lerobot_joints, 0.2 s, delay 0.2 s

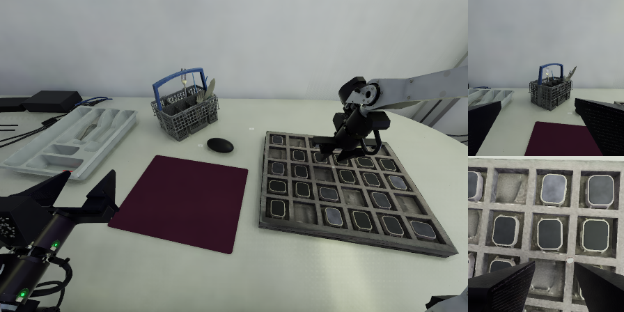R joints 2 110 78 -44 1 5, 406 -285 75, 21 -1 -98, -7 -100 0, 45. L joints 3 0 0 -1 1 -1, 241 296 202, 100 1 -4, 1 -100 2, 88. Camera 32 8 481, 69 1 -73, 1 -100 -1
{"right_j1.pos": 1.8, "right_j2.pos": 110.3, "right_j3.pos": 77.9, "right_j4.pos": -43.7, "right_j5.pos": 0.7, "right_j6.pos": 5.3, "right_grip.pos": 52, "left_j1.pos": 3.3, "left_j2.pos": -0.2, "left_j3.pos": 0.1, "left_j4.pos": -1.0, "left_j5.pos": 0.8, "left_j6.pos": -1.0, "left_grip.pos": 100}

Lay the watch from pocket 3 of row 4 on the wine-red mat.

{"right_j1.pos": 2.6, "right_j2.pos": 119.0, "right_j3.pos": 89.3, "right_j4.pos": -46.2, "right_j5.pos": 0.8, "right_j6.pos": 5.2, "right_grip.pos": 50, "left_j1.pos": 3.3, "left_j2.pos": -0.2, "left_j3.pos": 0.1, "left_j4.pos": -1.0, "left_j5.pos": 0.8, "left_j6.pos": -1.0, "left_grip.pos": 100}
